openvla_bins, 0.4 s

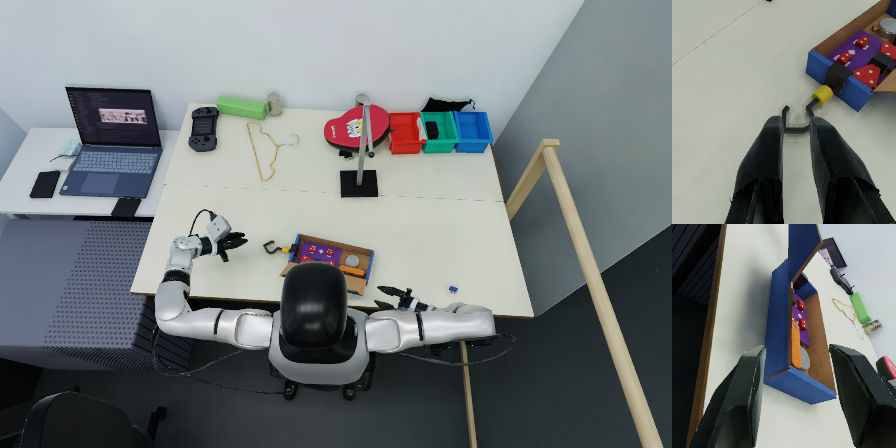R 118 194 1005, -86 -28 43, 15 -93 -33, 37. L -267 40 1061, 72 -16 68, 56 72 -42, 14. Camera 1072, 1 -49 -87

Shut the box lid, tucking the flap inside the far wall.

109 122 137 129 131 130 117 128 128 128 128 128 128 45
